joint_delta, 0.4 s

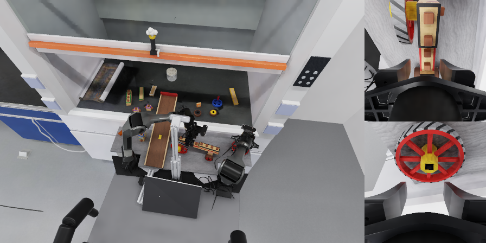R joints -21 58 -28 1 41 -7, 198 -372 31, 40 -14 -90, 27 96 -3, 50. L joints -63 104 -86 -10 68 38, 141 -65 64, -7 -19 -98, 99 -15 -4, 52. Camera -461 -101 1108, 57 10 -82, 17 -98 1

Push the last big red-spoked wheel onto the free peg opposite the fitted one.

R498515510515509489501 L500500500500500500501
